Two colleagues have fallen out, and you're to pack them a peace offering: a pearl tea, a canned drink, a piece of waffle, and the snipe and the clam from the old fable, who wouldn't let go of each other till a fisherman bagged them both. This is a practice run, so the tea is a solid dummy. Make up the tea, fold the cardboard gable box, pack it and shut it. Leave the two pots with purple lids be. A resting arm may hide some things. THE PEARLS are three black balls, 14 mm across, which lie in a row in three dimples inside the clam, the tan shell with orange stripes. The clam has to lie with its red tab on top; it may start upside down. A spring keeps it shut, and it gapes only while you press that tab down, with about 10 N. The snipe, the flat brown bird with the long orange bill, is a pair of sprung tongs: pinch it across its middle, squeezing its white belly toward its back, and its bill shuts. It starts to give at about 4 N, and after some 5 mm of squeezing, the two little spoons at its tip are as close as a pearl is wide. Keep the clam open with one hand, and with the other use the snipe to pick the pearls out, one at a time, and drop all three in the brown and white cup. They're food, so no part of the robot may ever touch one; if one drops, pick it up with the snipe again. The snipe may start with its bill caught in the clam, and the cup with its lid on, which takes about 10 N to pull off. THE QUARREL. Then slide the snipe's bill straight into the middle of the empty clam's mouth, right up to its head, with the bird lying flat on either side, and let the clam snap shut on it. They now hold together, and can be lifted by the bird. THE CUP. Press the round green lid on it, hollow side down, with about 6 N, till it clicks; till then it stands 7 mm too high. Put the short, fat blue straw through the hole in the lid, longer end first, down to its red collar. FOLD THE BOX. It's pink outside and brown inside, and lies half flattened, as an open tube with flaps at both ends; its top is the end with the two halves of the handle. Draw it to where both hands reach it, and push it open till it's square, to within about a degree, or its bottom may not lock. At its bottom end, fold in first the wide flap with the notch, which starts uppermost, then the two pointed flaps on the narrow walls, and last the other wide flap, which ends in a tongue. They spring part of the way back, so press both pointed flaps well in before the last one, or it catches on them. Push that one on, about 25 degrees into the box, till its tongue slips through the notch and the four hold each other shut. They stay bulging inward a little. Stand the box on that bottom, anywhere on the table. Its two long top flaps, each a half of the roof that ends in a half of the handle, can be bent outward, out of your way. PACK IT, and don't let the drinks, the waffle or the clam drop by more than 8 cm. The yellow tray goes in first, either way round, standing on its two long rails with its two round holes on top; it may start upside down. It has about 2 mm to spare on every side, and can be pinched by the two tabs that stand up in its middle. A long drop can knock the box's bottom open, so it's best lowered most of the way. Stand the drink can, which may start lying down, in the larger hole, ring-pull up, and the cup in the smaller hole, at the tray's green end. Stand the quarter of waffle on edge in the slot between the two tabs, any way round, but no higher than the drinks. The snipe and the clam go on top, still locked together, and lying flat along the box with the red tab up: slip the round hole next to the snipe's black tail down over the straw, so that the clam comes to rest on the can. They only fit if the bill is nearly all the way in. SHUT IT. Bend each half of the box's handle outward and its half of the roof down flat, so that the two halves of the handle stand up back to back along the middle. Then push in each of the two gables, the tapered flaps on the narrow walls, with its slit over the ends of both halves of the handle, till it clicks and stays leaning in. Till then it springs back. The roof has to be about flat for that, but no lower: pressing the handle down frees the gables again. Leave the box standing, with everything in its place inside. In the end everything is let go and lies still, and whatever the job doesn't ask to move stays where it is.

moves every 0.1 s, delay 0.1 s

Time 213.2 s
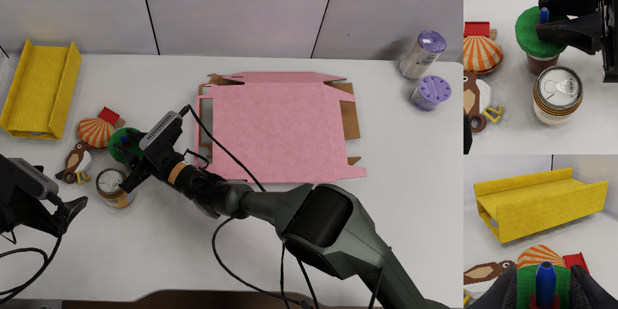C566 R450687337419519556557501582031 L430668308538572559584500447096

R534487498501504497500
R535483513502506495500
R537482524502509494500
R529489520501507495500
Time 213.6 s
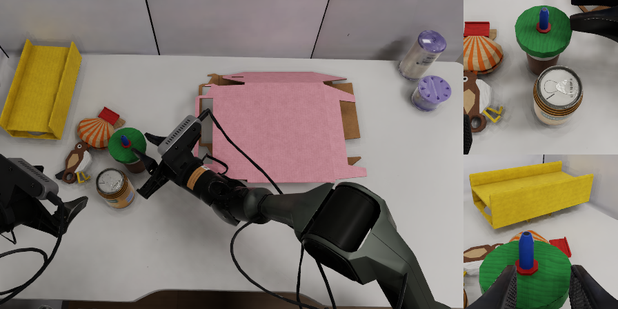C566 R460684336422521559560498580032 L430668308538572559584500447096

R529493519499507494495
R532495521499508492495
R536493523499508491500
R529493518499507493500
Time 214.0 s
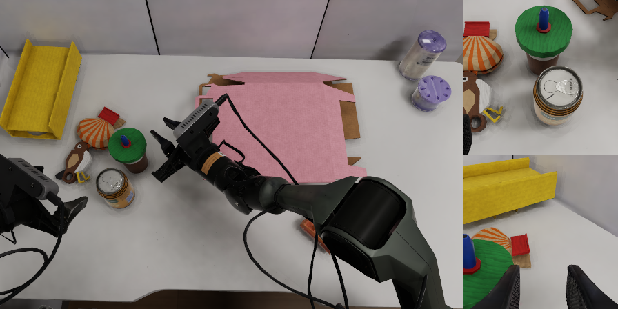C566 R470681344428525565565494575028 L430668308538572559584500447096

R532494517498507493500
R536494517497507492500
R540493518497508491500
R532494514497506493500
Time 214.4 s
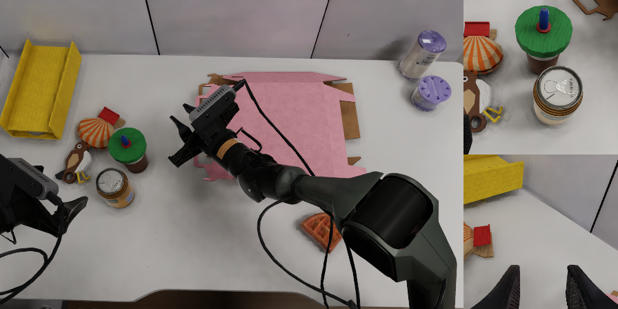C566 R480678350435531570570489570028 L430668308538572559584500447096

R534495512497506493494
R537495511496506493494
R542494511496507492500
R534495508497506493500
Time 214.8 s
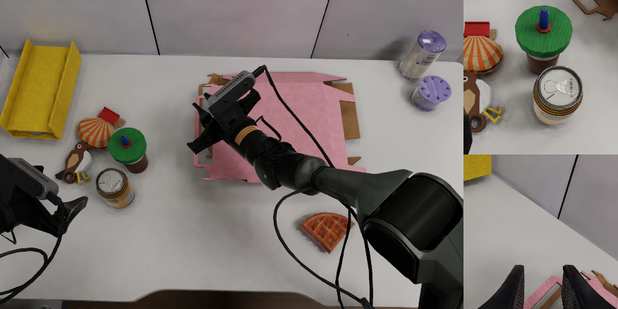C566 R491676355442537573574486566022 L430668308538572559584500447096

R535495505496506493500
R539496504495505493500
R544495502494505493500
R535496502495504495500
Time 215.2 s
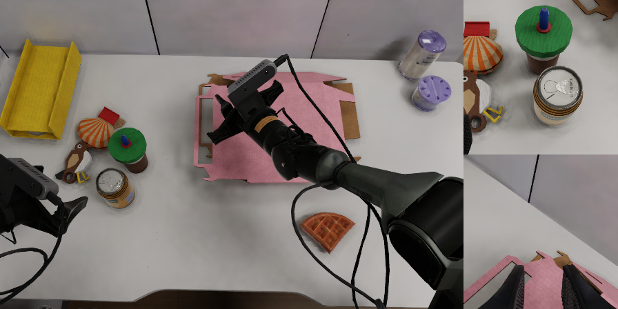C566 R500674358449542575577483562022 L430668308538572559584500447096

R535497498494504494493
R538498496493504493493
R544498494491505492500
R535499495493505494500
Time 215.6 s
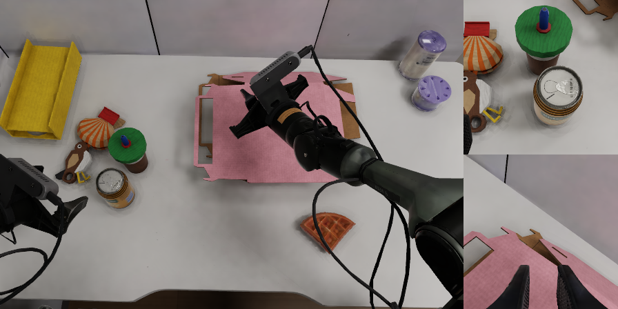C566 R514671359457550575579481558016 L430668308538572559584500447096

R535501494491503495500
R538504492490502495500
R543505491488501494500
R534505492491501496500
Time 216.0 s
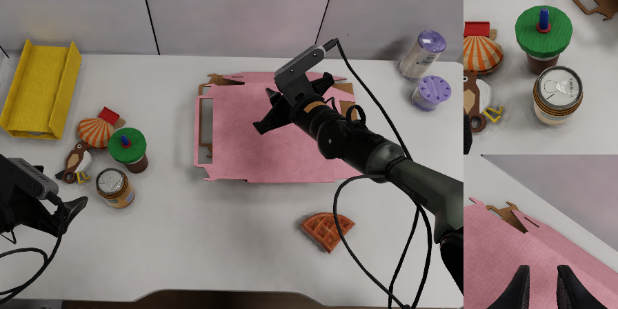C566 R527670358464558573581482555016 L430668308538572559584500447096

R533507492490499497494
R535510492489498497494
R539512492487497499500
R528507493490497500500
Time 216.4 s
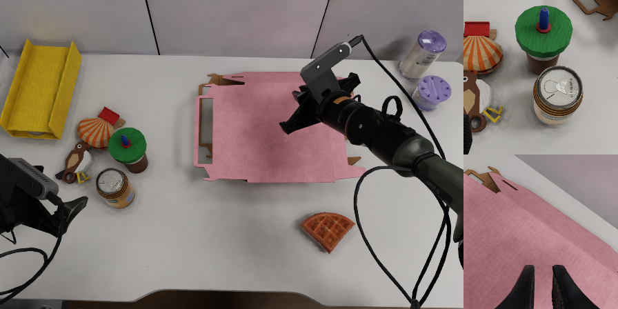C566 R539673357467567566581484557010 L430668308538572559584500447096

R525509495489497501500
R527512497488496502500
R532518497485495502500
R523517496488496501500
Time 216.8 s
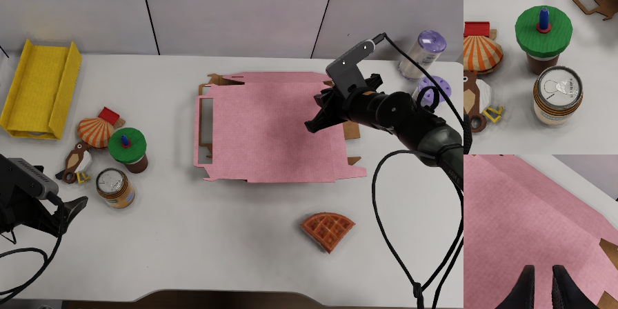C566 R550676357466574558580490559010 L430668308538572559584500447096

R519522497487495503500
R519526500485494504500
R523530501484493505500
R525531501484492509500
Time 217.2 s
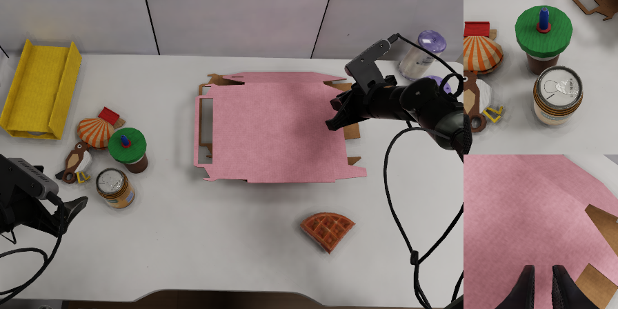C566 R560683359463581546578501562010 L430668308538572559584500447096

R525531500485491512500
R519526500488491513500
R518521498491491516500
R516517498494492517500
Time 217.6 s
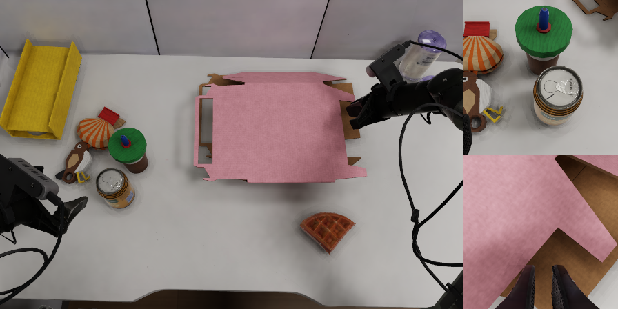C566 R570693361452582531573517566010 L430668308538572559584500447096

R515513498496492517500
R509507497497494513500
R506503496499495511491
R504501496500495511491
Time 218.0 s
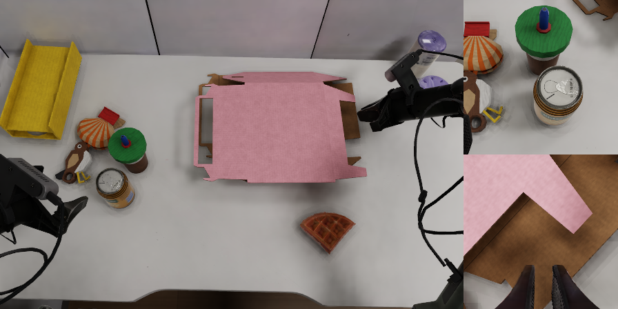C566 R578699361440576525567530568005 L430668308538572559584500447096

R503500497500495511500
R504500497500496510500
R503499497500497509500
R501498497501497509500
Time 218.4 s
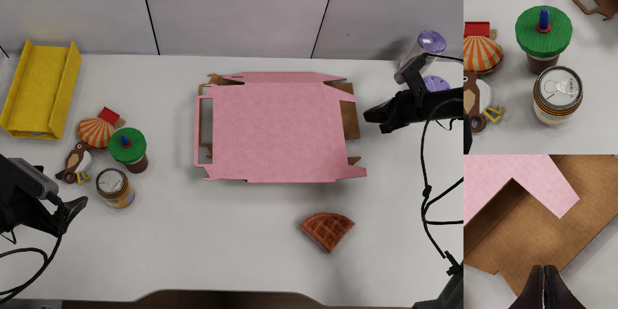C566 R580701361435572524563534570000 L430668308538572559584500447096

R501498497501497509500
R501498497501496509500
R499497497500497508500
R497496497500497506500
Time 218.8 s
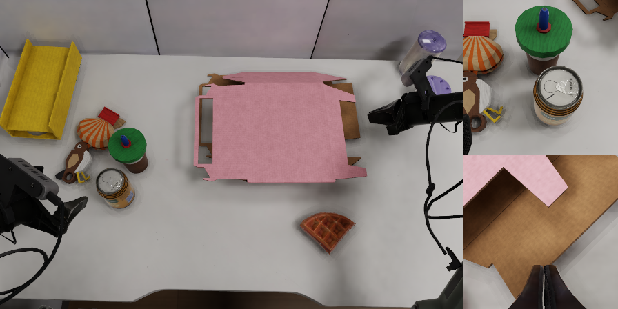C566 R583702361430568523559537571000 L430668308538572559584500447096

R494495496500498505500
R493494497500498504500
R493494497500498504500
R494494496500498504500
R494494496500498504500
R493494497500498504500
R494495497500498504500
R494495497500498504500
R493494496500498504500
R493495496500498504500
R494495496500498504500
R494495496500498504500
R494495496500498504500
R493495496500498504500
R493495496500498504500 L498510502494494500500
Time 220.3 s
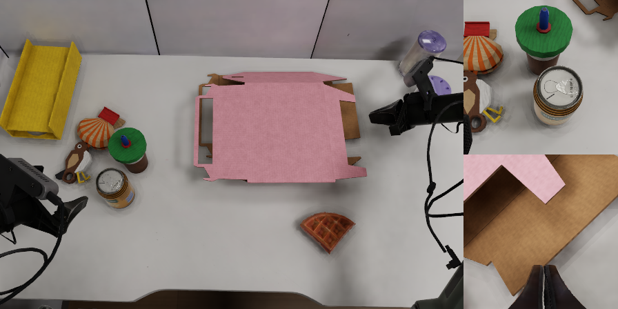C566 R584702361429566523558538572000 L430668308538572559584500447096

R494496497500499503500 L496519503488488499500
R495496497499499503500 L494527505485482499500
R495497497499499503500 L493531505484479499500
R495497497 L494531508486478500500
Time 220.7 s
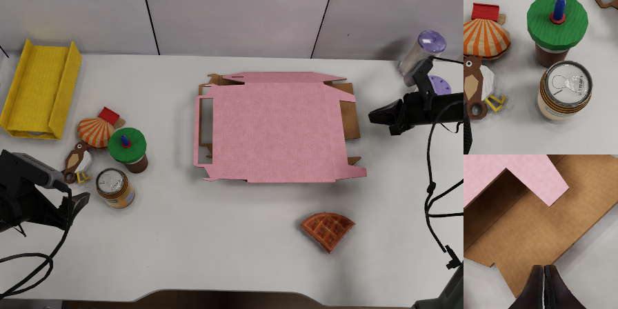C566 R583702361428566523558538572000 L429672310530577557590496458096

R496497497 L495532510487476500500
R496497497 L500528515492475499500
R496497497 L504524519496475499500
R496497497 L516515522502477496500
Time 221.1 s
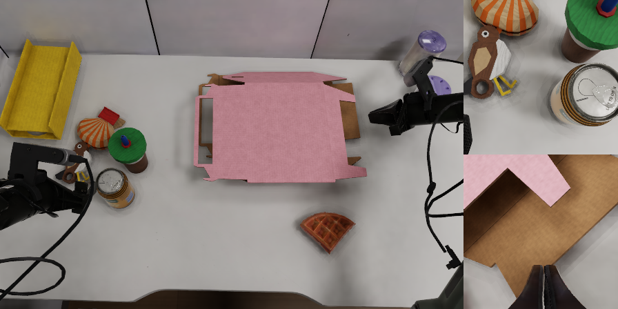C566 R583702361428566523557538573000 L428680314518583553597492479096

R496497498 L525509524506479494500
R496498498 L521505516505486495500
R497498498 L525502512506491492500
R497498498 L532500510507495490500
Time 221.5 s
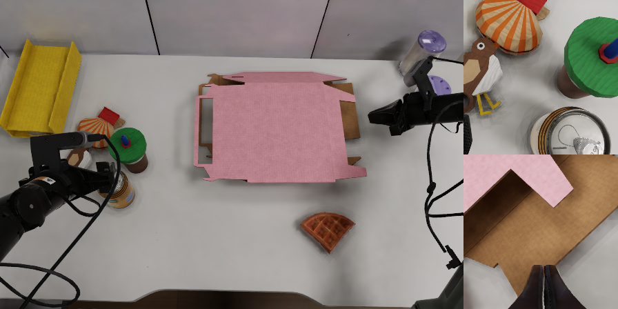C566 R583702361427565522557539573000 L435682322509579560599486504096

R497498498 L536499509507496488500
R497498498 L533499508507496487500
R497498498 L529499506506497487500
R497498498 L528499505506499487500
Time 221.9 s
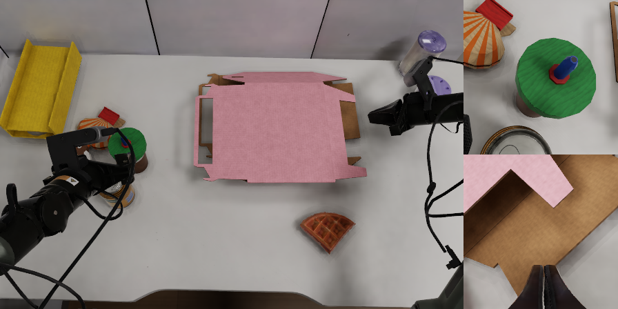C566 R583702361427565522557539573000 L446680325515572567596473507096

R498499499 L528499505507501488500
R498499499 L536499504507502486500
L543498502506502484500
L541498501505501485500
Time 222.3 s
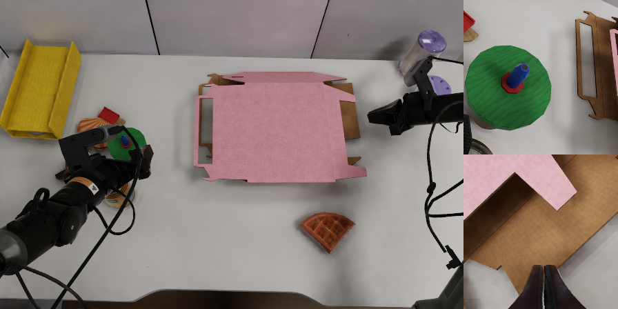C566 R582701361427564522556539573000 L456679328525564573591459505096

L542499499504501484500
L543501496503502483500
L541501495503503483500
L541506490500504484500
